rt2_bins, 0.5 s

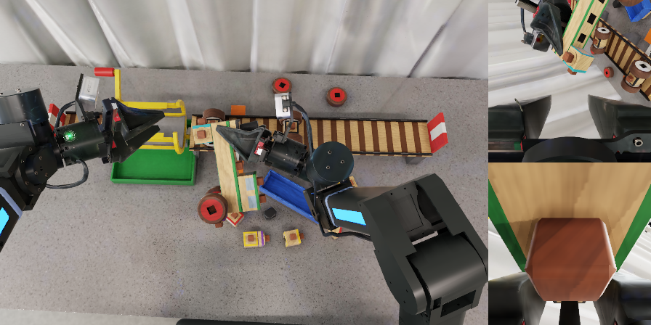R 409 40 277, 39 92 11, -48 10 87, 31. L 403 149 319, 44 -82 -37, -7 38 -92, 46. Camera 150 3 845, 33 1 -94, -1 -100 -1

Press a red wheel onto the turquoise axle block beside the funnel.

0 137 152 130 157 187 126 255 105 130 114 97 127 137 112
